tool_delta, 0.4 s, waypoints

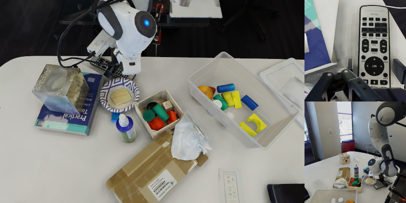R -169 671 491, -46 86 21, 44 2 90, 66. Camera 687, 0 89 45, 100 0 0

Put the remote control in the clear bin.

R502501496499500500500
